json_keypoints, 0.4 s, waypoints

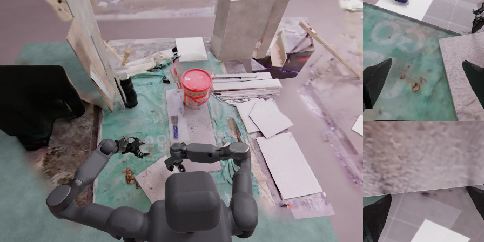R 413 26 16, 1 0 -100, 82 57 1, 88. L 512 229 156, 28 -65 -71, -92 -39 0, 83. Camera -102 40 1422, 55 -4 -84, -6 -100 1
{"right": {"points": [412.1, 26.3, 136.3, 368.6, -4.8, 16.0, 457.3, 57.1, 16.6]}, "left": {"points": [479.2, 306.4, 241.0, 464.7, 208.5, 155.8, 559.7, 248.7, 155.9]}}

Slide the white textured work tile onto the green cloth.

{"right": {"points": [394.9, 48.1, 134.2, 350.5, 17.1, 14.2, 438.2, 80.4, 14.2]}, "left": {"points": [479.0, 306.3, 241.0, 464.2, 208.2, 155.6, 560.2, 249.1, 155.7]}}
